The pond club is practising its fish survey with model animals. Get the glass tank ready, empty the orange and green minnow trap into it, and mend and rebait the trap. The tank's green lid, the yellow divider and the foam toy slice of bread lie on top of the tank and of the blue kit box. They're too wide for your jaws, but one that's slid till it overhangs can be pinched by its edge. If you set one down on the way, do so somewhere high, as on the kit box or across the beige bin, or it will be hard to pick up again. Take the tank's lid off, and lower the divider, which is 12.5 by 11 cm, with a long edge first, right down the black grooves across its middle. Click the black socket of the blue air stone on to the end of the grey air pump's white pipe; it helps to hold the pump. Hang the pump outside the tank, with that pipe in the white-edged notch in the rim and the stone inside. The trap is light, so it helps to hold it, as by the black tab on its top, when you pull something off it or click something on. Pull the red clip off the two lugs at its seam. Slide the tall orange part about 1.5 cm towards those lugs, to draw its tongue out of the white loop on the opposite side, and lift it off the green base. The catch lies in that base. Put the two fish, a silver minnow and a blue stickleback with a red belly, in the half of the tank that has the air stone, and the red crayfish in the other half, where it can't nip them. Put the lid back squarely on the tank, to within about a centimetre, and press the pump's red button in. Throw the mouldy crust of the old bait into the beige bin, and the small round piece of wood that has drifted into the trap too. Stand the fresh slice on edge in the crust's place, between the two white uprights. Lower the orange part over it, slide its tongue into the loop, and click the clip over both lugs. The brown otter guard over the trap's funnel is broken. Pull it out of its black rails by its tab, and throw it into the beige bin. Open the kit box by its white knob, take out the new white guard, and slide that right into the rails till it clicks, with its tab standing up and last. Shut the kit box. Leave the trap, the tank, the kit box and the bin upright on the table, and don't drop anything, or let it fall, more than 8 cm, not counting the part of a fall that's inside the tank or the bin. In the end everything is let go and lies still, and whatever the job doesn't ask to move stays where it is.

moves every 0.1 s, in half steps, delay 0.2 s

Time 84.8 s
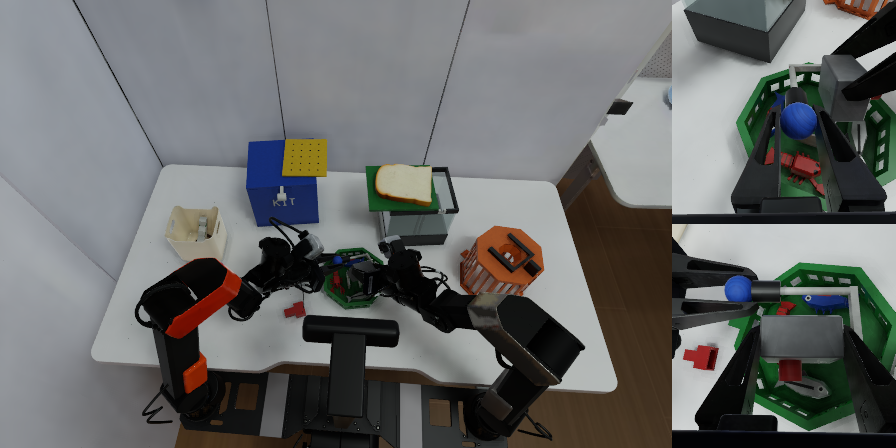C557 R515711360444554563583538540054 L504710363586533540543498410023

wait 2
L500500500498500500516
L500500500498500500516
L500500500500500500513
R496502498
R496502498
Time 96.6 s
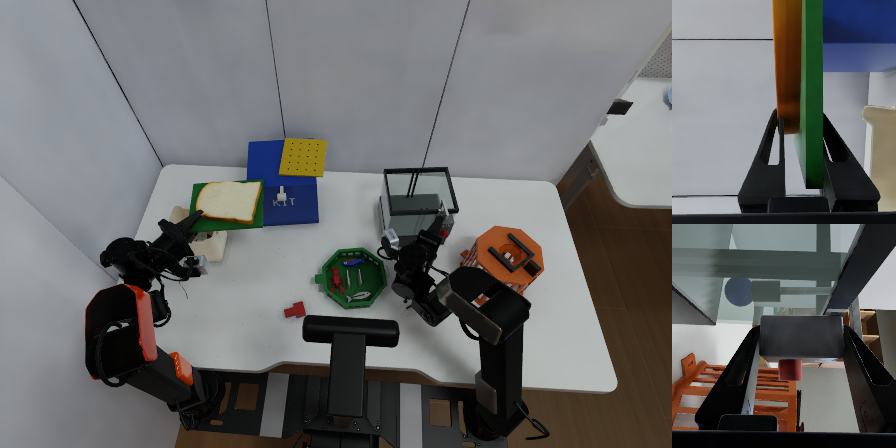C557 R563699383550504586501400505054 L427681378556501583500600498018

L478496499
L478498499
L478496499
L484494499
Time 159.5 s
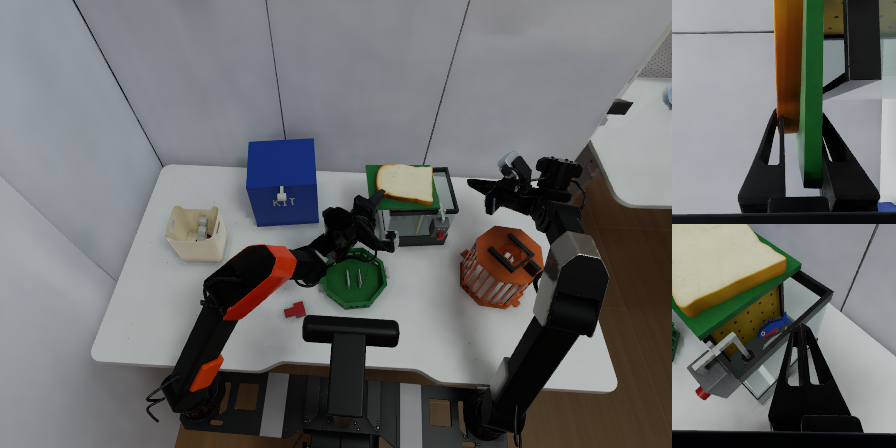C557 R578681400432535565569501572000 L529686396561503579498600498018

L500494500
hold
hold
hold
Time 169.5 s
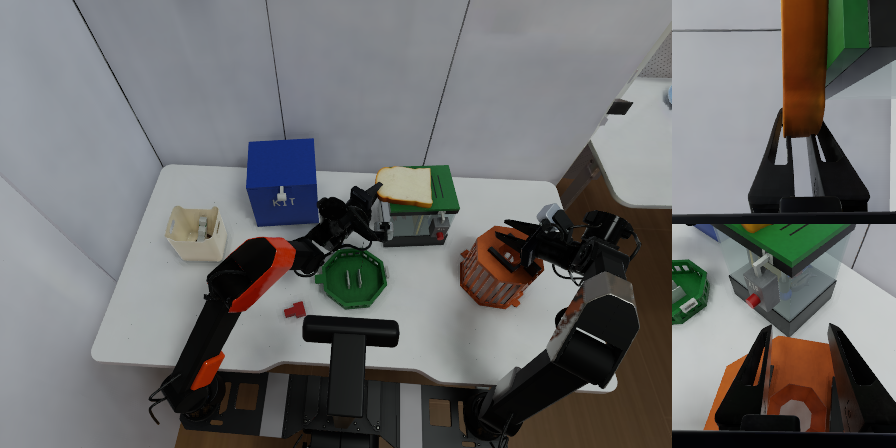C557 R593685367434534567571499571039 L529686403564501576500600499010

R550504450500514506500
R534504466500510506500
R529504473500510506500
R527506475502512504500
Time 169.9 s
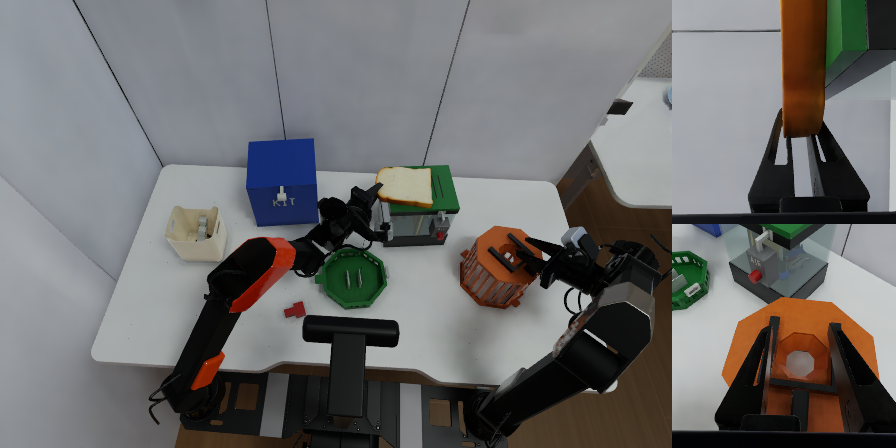C557 R601685359437531571575499566039 L529687403564501576500600499011

R525504475500512506500
R521504477502510504500
R517502481502508506500
R513504485500506504500
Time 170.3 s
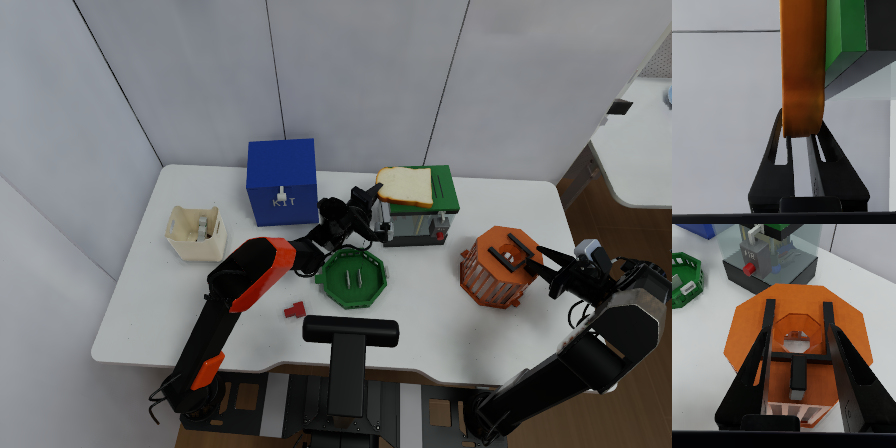C557 R605685354441528576579499562039 L529687402564501576500600499011

R513504487500506504500
R513504487500506504500
R513504487500506504500
R511504487500506504500
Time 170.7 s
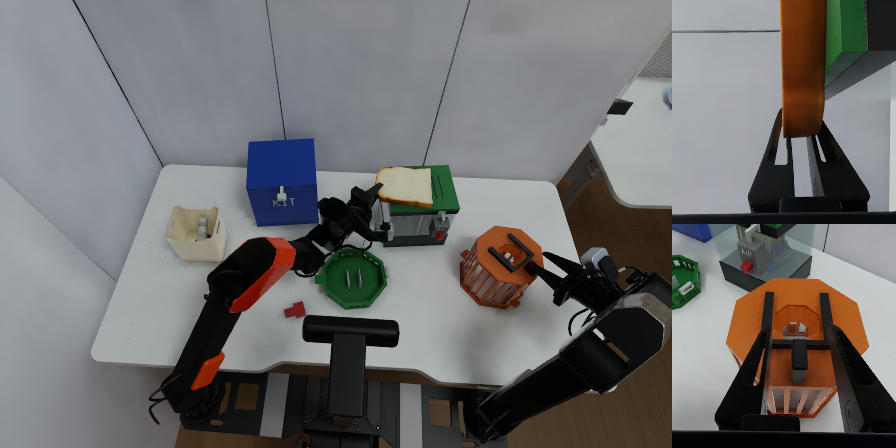C557 R608685351444526578581499558039 L529687402564501576500600499011

R508502494
R504502498
hold
hold
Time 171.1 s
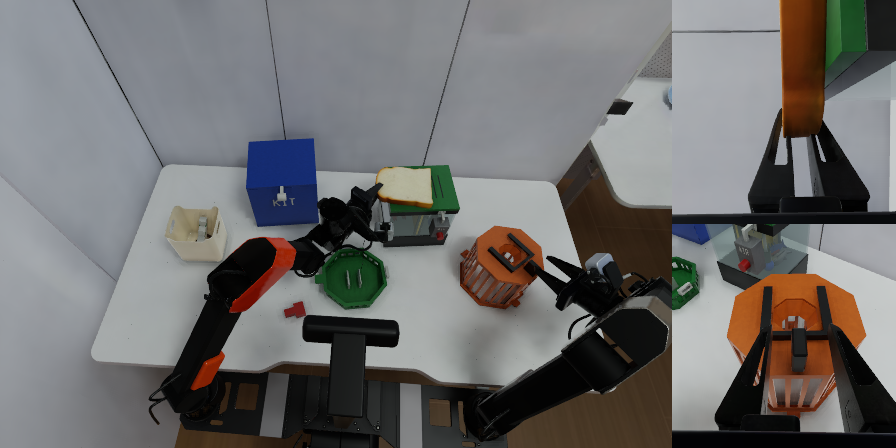C557 R609685349445526580582500557039 L529687402564501576500600499011

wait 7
R498514504500498498500 L476480503500500506490
R496526508 L454462504501498512490
R494534510498496498500 L436444507501498516490
R492524506 L448454508502496508490
R492522506 L444452511502496508490
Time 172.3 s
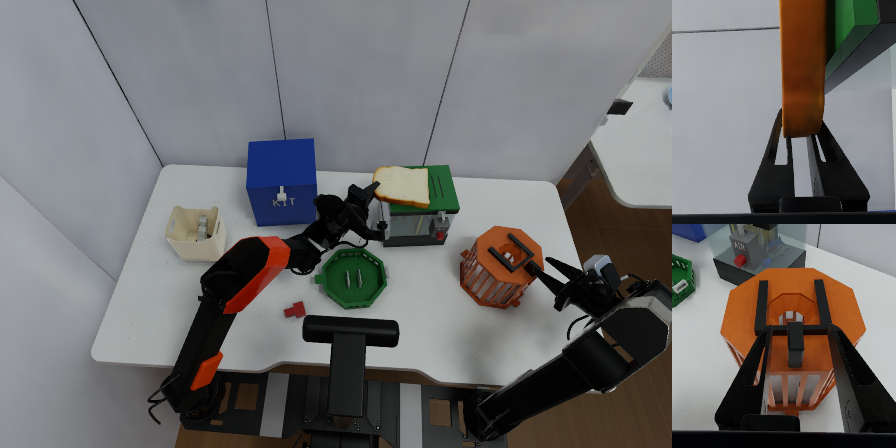C557 R609689350445525580582500557039 L524684403565507576492600498010

R492524508 L436454509503496514490
R488528509 L424448512503496518490
R490520504 L440446509506496510490
R492508502500498498460 L444452499507494518490
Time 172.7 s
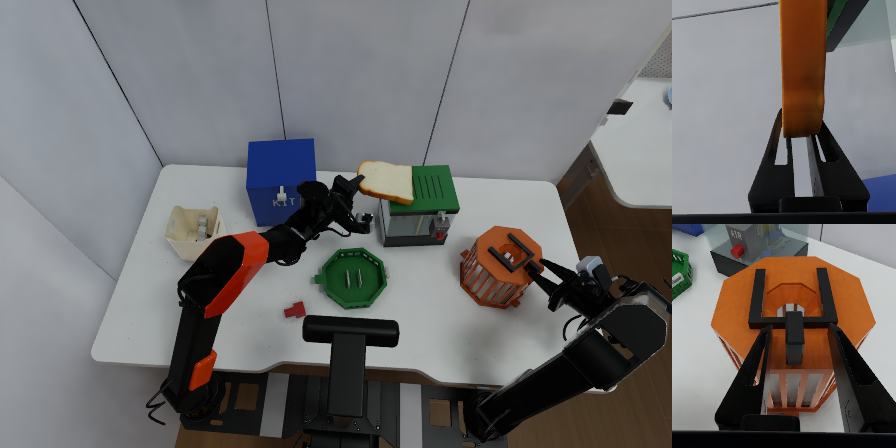C557 R608694352445526579582501557039 L514679404562514577481598498010

R496500500500498498460 L439462487504494532490
R496500500500498498475 L449466472504494536490
R498500500500498498489 L464466464508492534490
R498500500500498498489 L484484455504494534490
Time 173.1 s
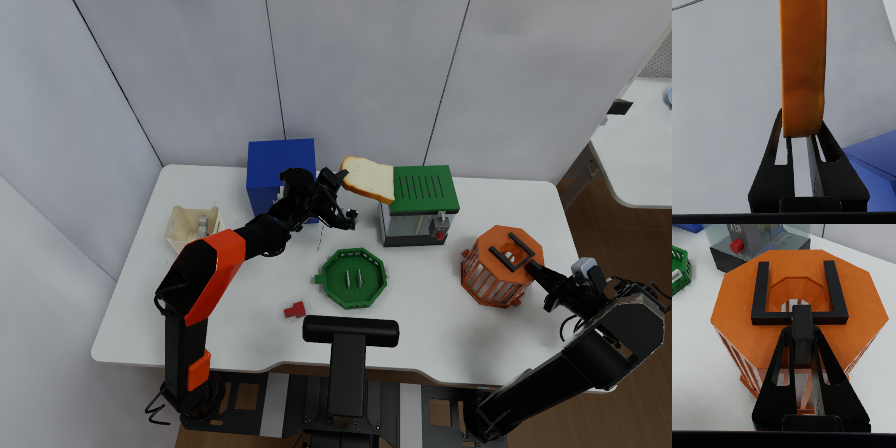C557 R608696352444526579582501557012 L506676403558523578464593499010

R496500500500500500489 L499494448502498536490
L507498444504498536490
L511502443504496536490
L519510441504498536490
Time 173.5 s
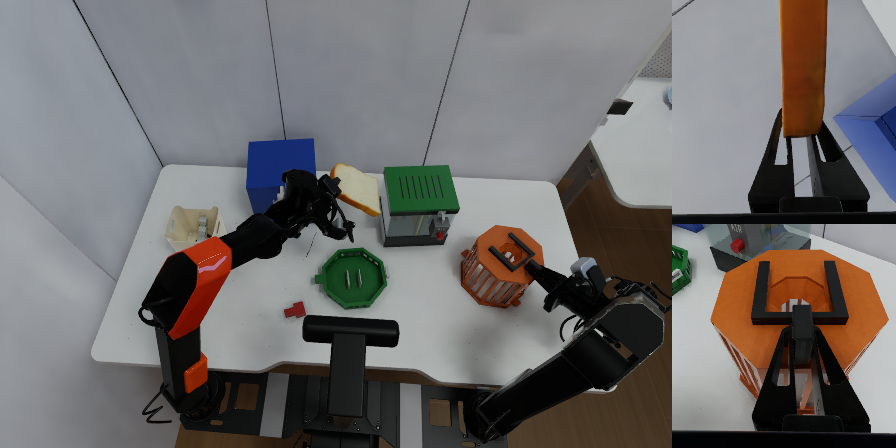C557 R608695352444526579582501557012 L501676396545536582440580498010

L523514441502498538490
L523516439502498538490
L527518441502500538490
L527526441500498538490
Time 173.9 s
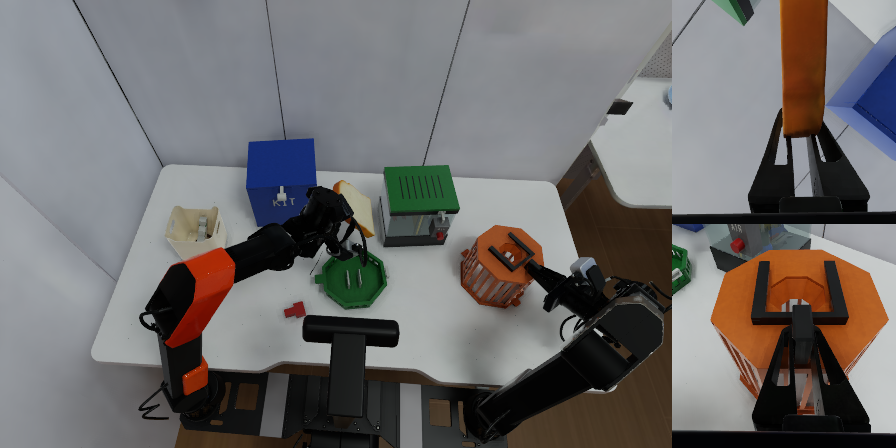C557 R607695352444526579582500557012 L504678383529546584419558496010

L527526441502496538490
L529526441502498538490
L529528443500498540490
L520520465499500524490
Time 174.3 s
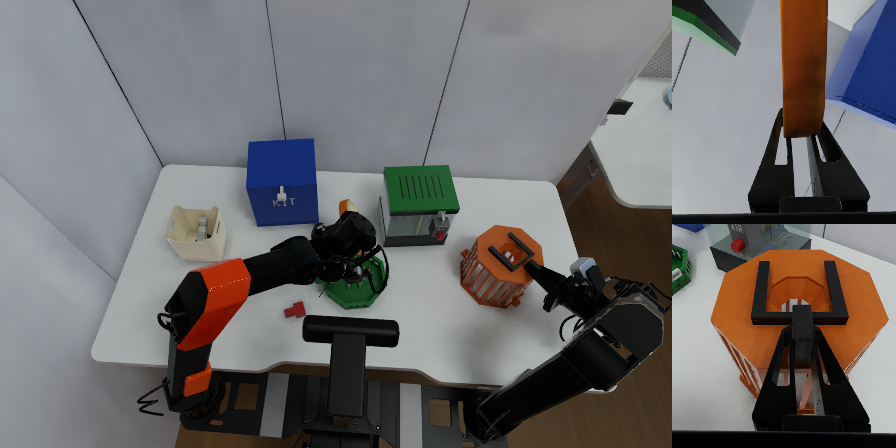C557 R607696352444526579582500558012 L507682374514550585407537494010

L521520471499500522490
L513518469501498524490
L518516467501500524490
L515516477501500516490
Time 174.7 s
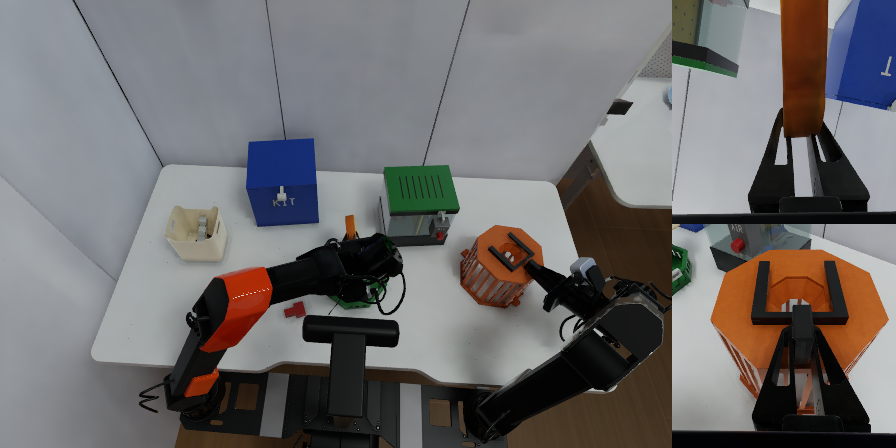C557 R607696352444526579582500558012 L509685366503552586402519492010

L511518487499500512490
L506518490496498510490
L506514490498498508490
L508514490498500508490
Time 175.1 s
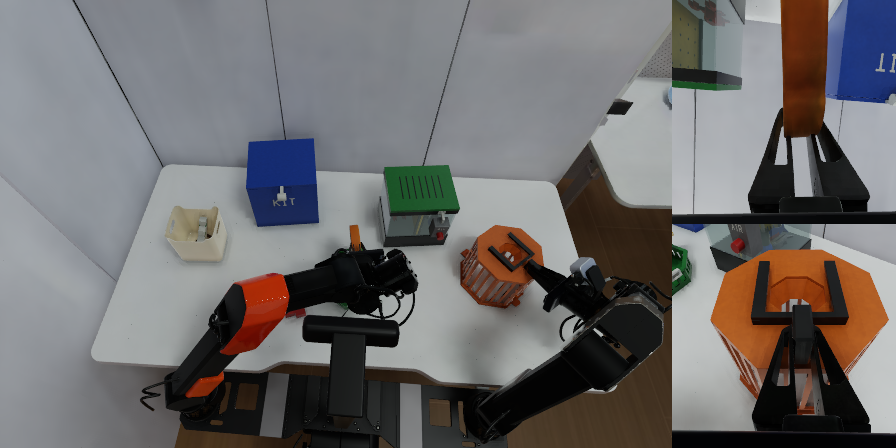C557 R607696352444526579582500558012 L512688361496553585401507491010

L506514492498500508490
L506512492498500508490
L504514492498498508490
L504508494
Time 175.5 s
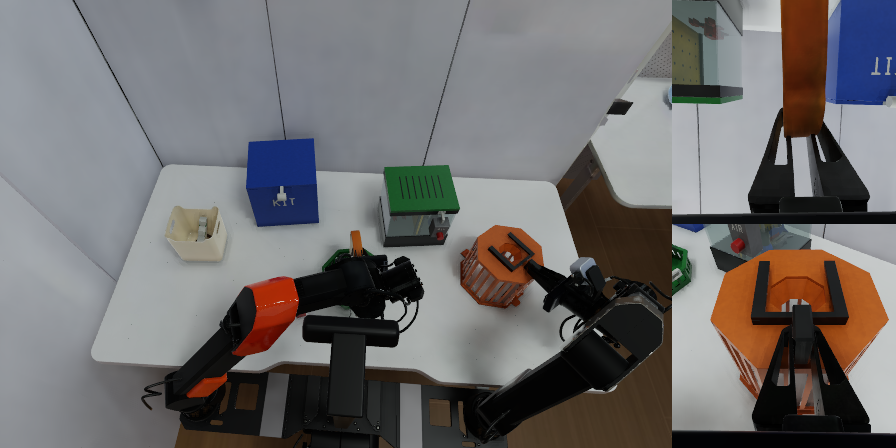C557 R607696352444526579582500558012 L512691360493553584400502491010

L504506498
hold
hold
hold
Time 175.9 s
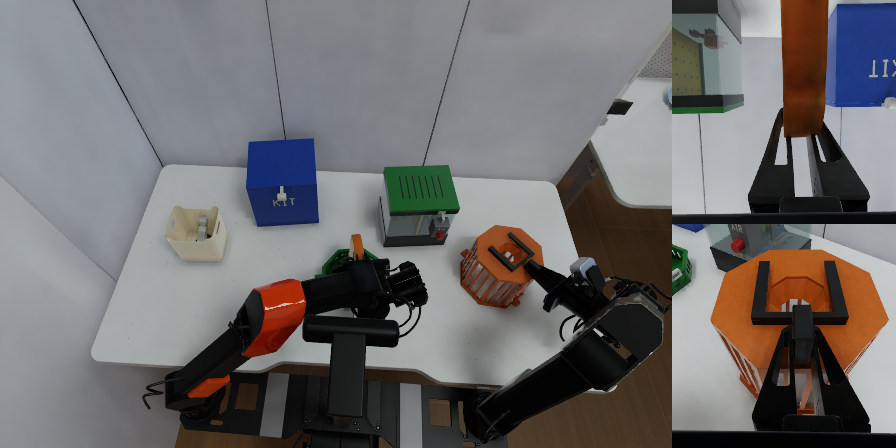C557 R607696352444526579582500558012 L513692359492554584400499491010

hold
L494512506494502498490
L490524510488502497490
L488518509490500498490
L488508509
L496514502
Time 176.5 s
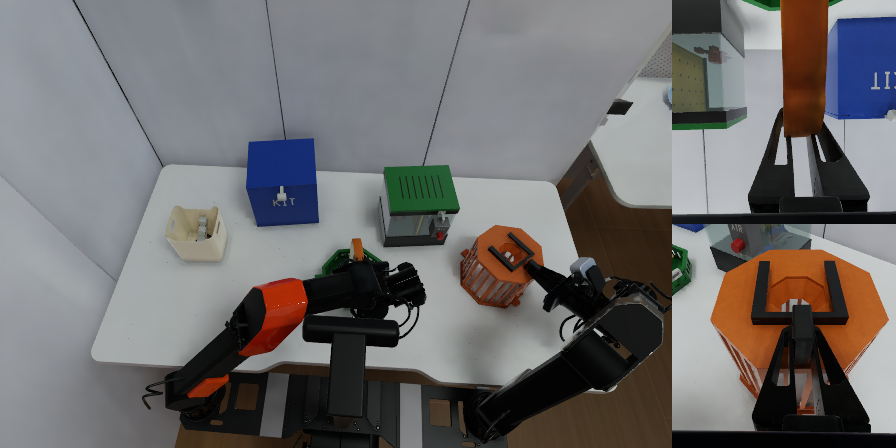C557 R607696352444526579582500558012 L513696359492557582400498492010

L496520502
L496516502498500498490
L496512502
L496510502
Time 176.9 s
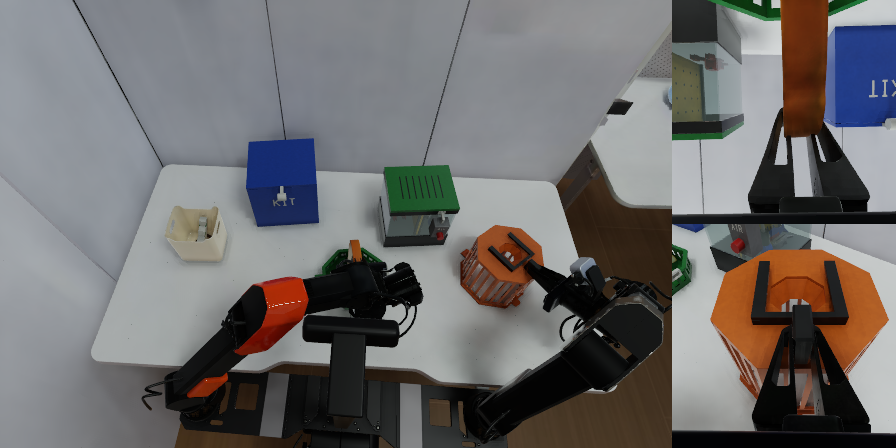C557 R607696352444526579582500558012 L512700360492558581400498492010

L496510502
L496512502
L496506502
L496502502
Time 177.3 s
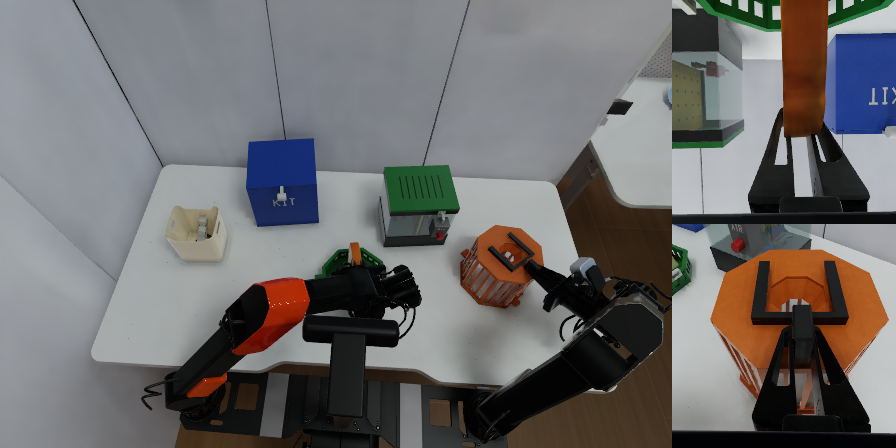C557 R607696352444526579582500558012 L512703359493558581400499492010

L496498502
L496498502
hold
hold
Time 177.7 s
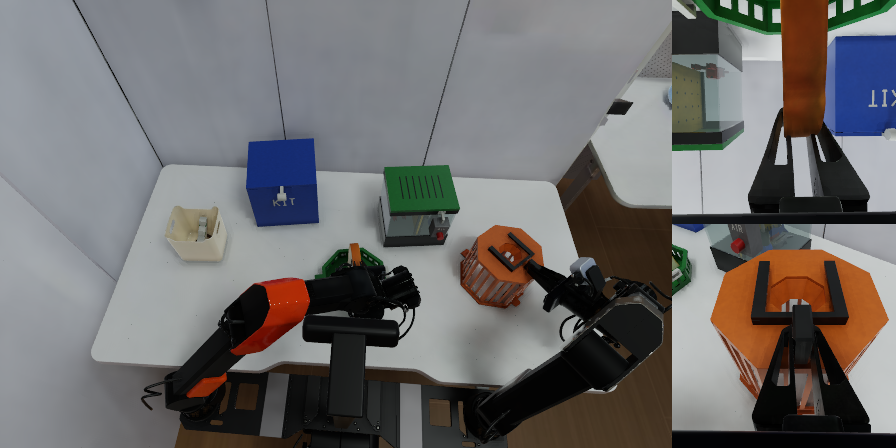C557 R607696352444526579582500558012 L512703359493558581400499492010

hold
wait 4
L500500500498500500536
L500500500498500500536
L502500502500500500526
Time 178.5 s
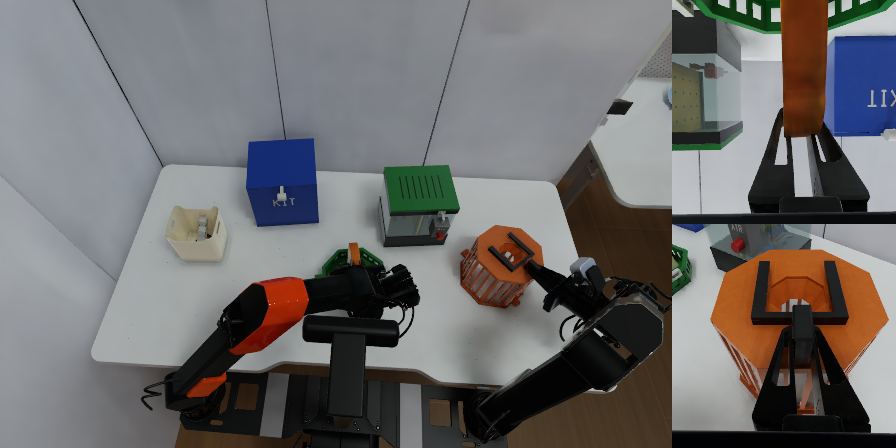C557 R607696352444526579582500558012 L512703360493559581400500492015

L502502500500500500507
hold
hold
hold
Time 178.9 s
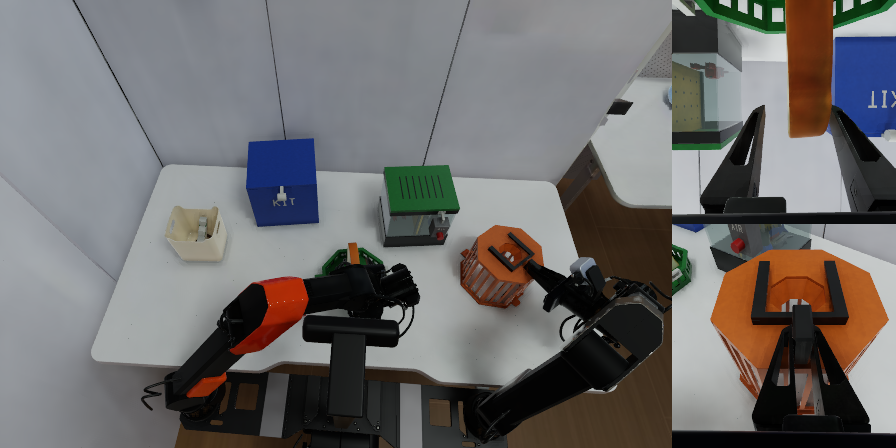C557 R607696352444526579582500558012 L512702360493559581400500492045

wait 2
L500470492516500499500
L501440484532500498500
L503452482524502497500
L501472486503494484500
L492484498491484474500
L490492504485482473500
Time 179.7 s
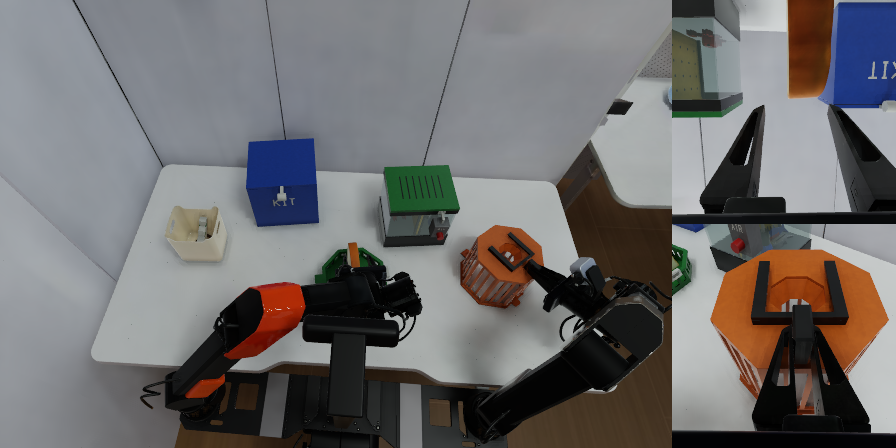C557 R607696352444526579582500558012 L512695358493548588401505489045

L490500508483482473500
L490504508481482475500
L490504506481482475500
L490504508481480473490
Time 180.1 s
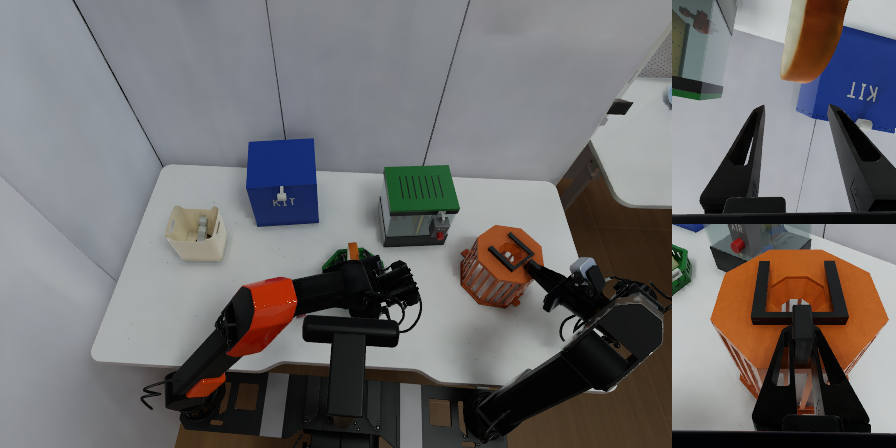C557 R607696352444526579582500558012 L510693358494558581405522477045

L490504508481480473490
L488502509481482473495
L488500507481482473500
L486500507481480471500
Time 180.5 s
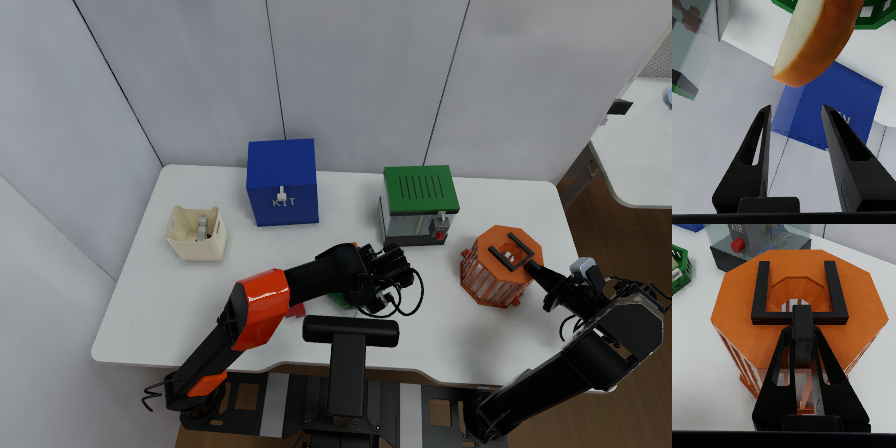C557 R607696352444526579582500558012 L508694359497571570417537459036

L486498507481482471500
L482500505481482471500
L480500501483480471500
R490472496498496498490 L480498499485482475500
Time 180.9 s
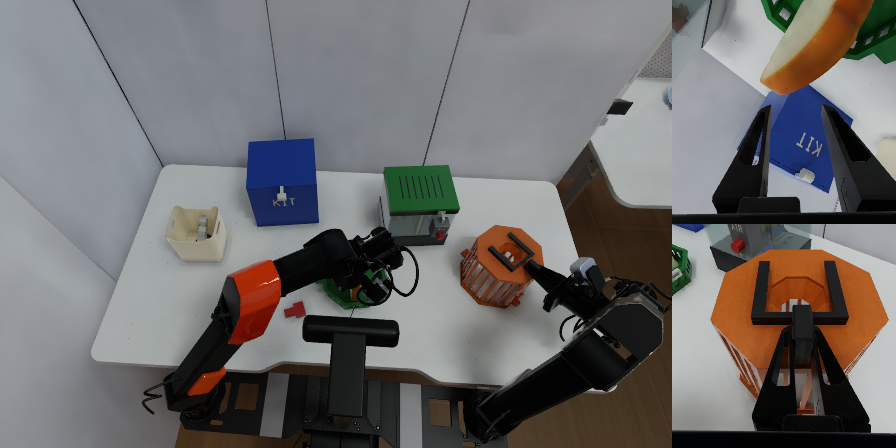C557 R607696352444526579582500558012 L507696360502580560429543444036

R480444491496492496490 L480498497487486477500
R476432491496492496490 L482500497487488479500
R463440488496488496490 L478500495487488481500
R445454481492482496490 L478502495489486479500
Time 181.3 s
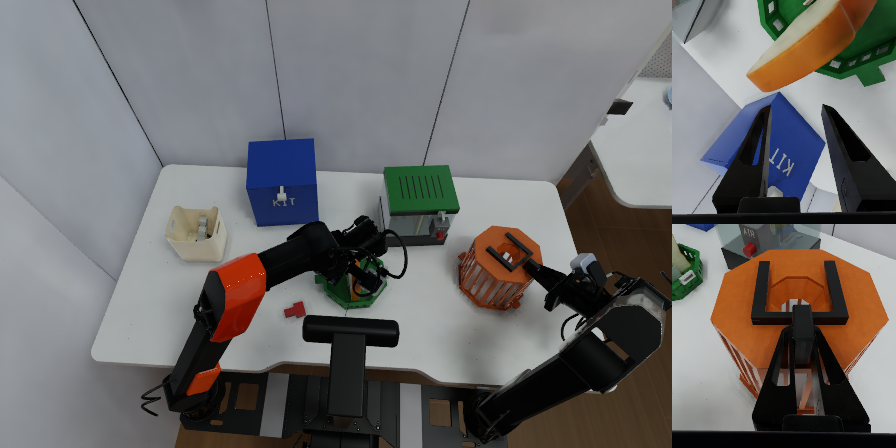C557 R605691351442530576580503560012 L504698359510586551444547432036

R439460477490482496490 L478502493489486479500
R437458481492482496490 L476504491487488481500
R435456483494480496490 L476504491487488479500
R435458485494480498490 L476506491489488481500
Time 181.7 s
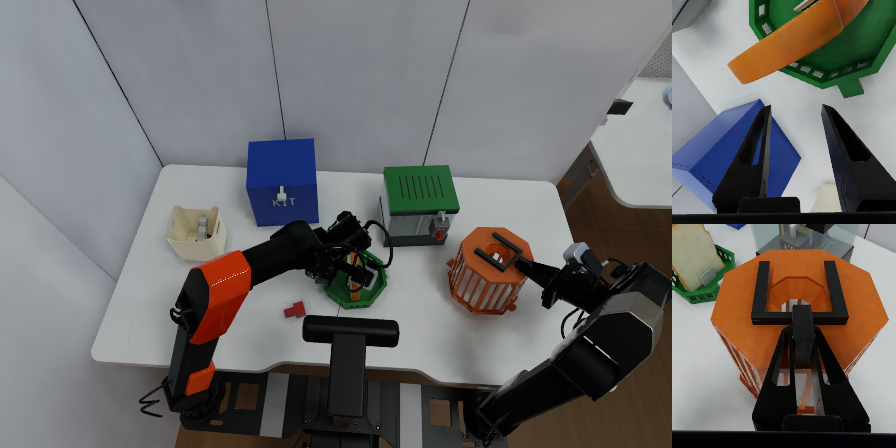C557 R595683347435537567573506568012 L501699358518588544457547423036

R436458493498478500490 L471506487489488481500
R434454501502478502490 L471508485489488479500
R434454503502478502490 L469508485489486479500
R436452511508476502490 L467510484487486479500
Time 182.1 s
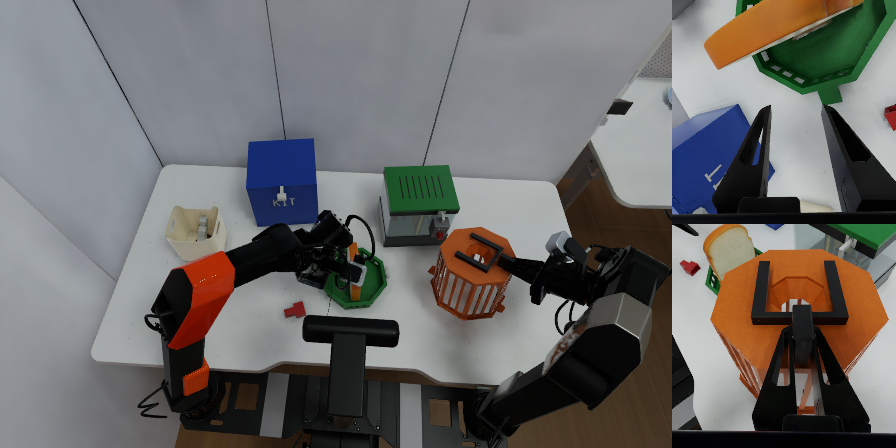C557 R582675345427540555563510577012 L497702355527589537470544415036

R437452519512474503490 L467512482487488479500
R441456523512474503490 L465514484489488481500
R441458525512474505490 L465514480489488481500
R441456529512476507490 L463516478489486479500
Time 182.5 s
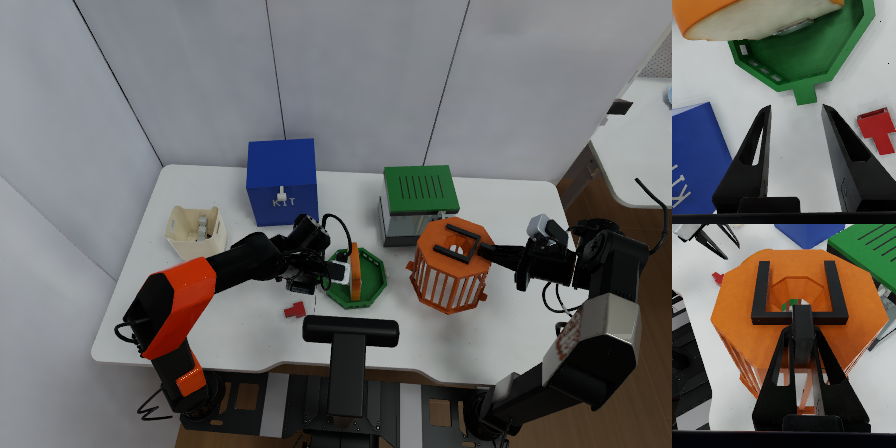C557 R570667347419538544551509586012 L492706352536588531484539409036

R443456527514476507490 L463516478489486479500
R443456527514474507490 L461516478489488479500
R441456529514474507490 L461518478489488479500
R443458529514476507490 L463518478489486481500
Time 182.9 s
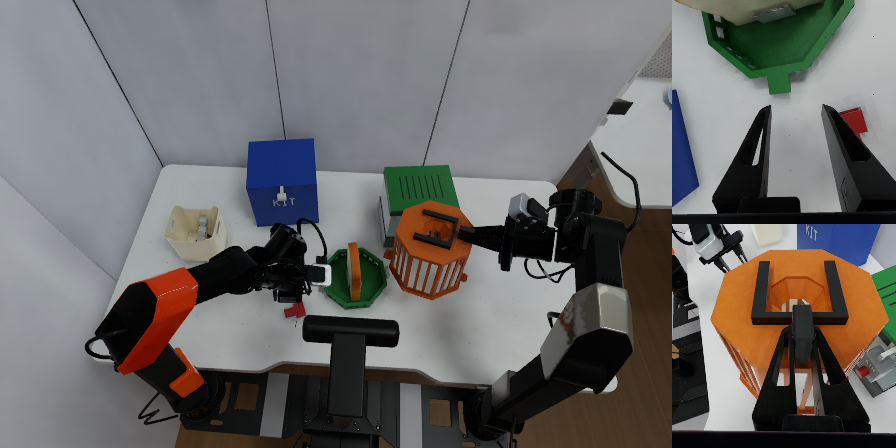C557 R559660352411532533537505593012 L486710348546585527497532405036

R465474516510486504490 L457522474485484477500
R486488507504494502490 L453526470483484471500
R498492500 L463518482491488482500
R500494500 L467516484493488486500
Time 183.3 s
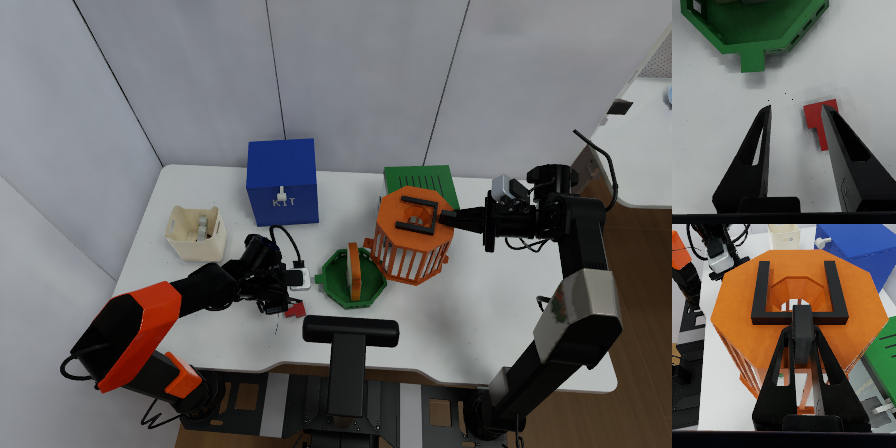C557 R551654356407528524525501597012 L479715343557579522510520403036

R500496500 L471514481491488480500
R498496500 L465520480487488483500
R500496500 L477514487494492490500
L484508493496492492500
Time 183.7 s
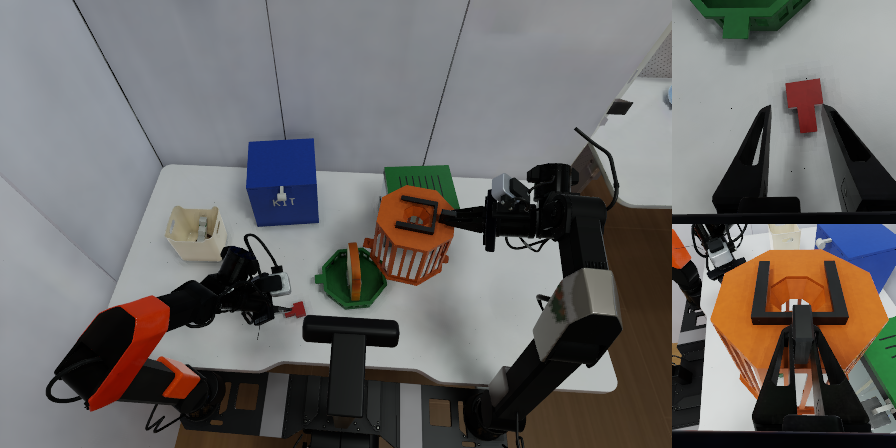C557 R551654356407527524525501597012 L472719338566572521520509403036

L486508491496494490500
L482510491494494490500
L484510491496494492500
L486508493496494494500
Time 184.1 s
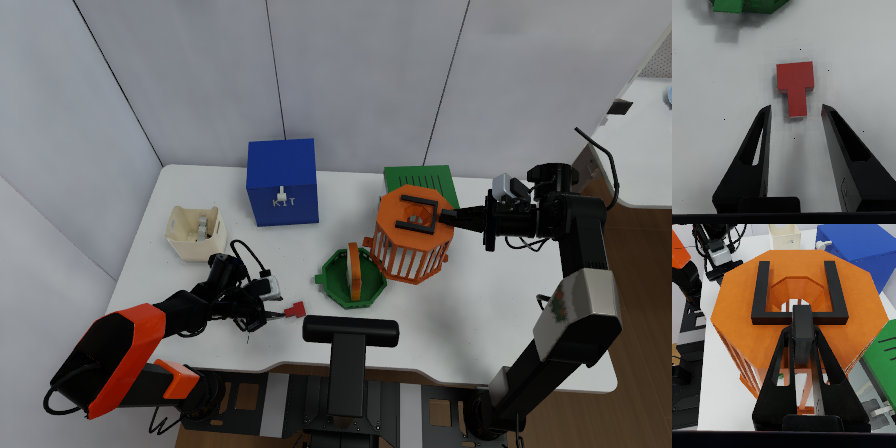C557 R551654356407527523525501597012 L469721337569569521525504403036

L488508493496496492500
L488506495496494492500
L490508494496494494500
L494504496
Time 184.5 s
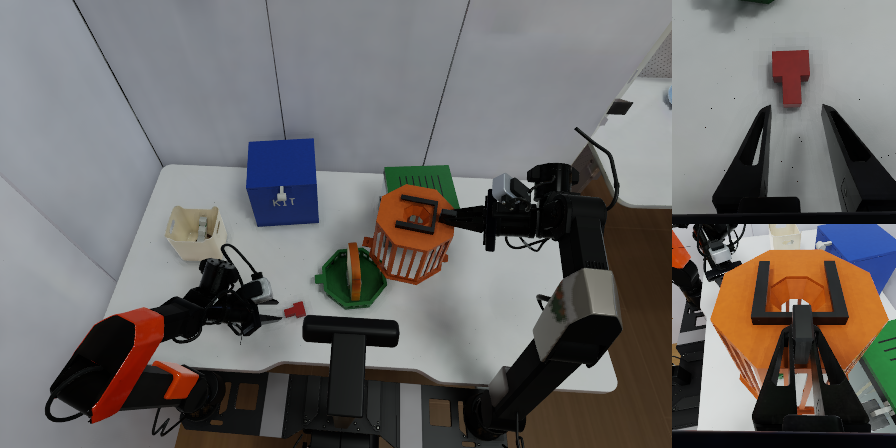C557 R551653356407527523524501597012 L467722336572567521528501404036

hold
hold
hold
hold
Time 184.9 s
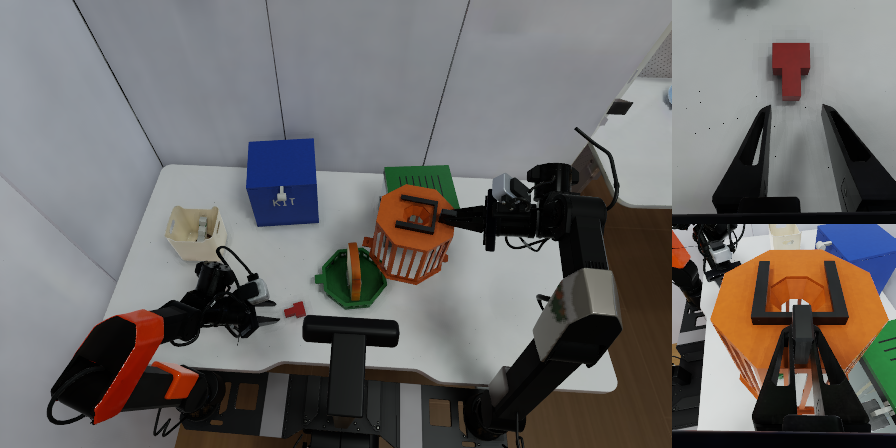C557 R551654356407527523524501597012 L466723335572566521530499404036

R470502505500492500490 L510510504502502500500
R440506509500484500490 L520522507
R424512512502478498490 L526532507500502504500
R422512512500476498490 L528538505498502506500
R423512514500476498490 L530536503
